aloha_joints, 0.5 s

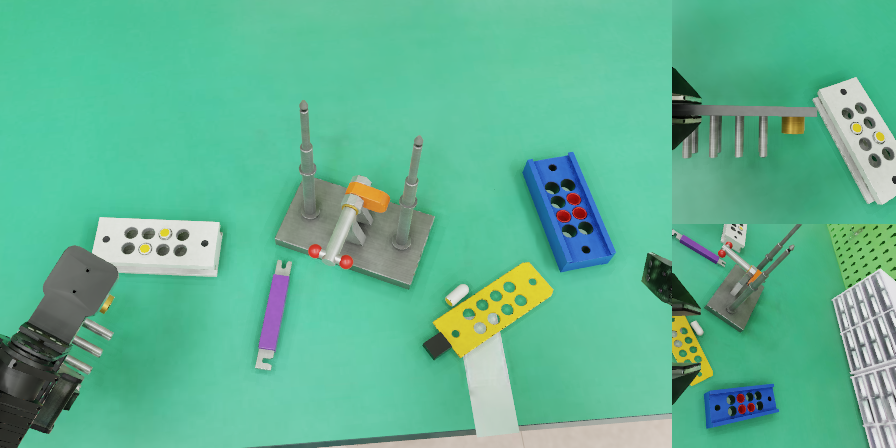R joints -34 -98 62 -138 -109 4 -18, 403 -253 248, 68 40 -61, 20 -91 -37, 36. L joints -74 73 -100 -119 102 52 51, 387 336 102, 41 20 -89, -42 -83 -38, 8. Camera 150 52 831, 47 -2 -88, -5 -100 0
[-1.291, 1.266, -1.749, -2.083, 1.773, 0.908, 0.898, 0.08, -0.599, -1.717, 1.091, -2.412, -1.904, 0.077, -0.313, 0.33]

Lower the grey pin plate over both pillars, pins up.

[-1.318, 1.373, -1.628, -2.221, 2.024, 0.550, 0.846, 0.00, -0.599, -1.717, 1.091, -2.412, -1.904, 0.077, -0.313, 0.34]
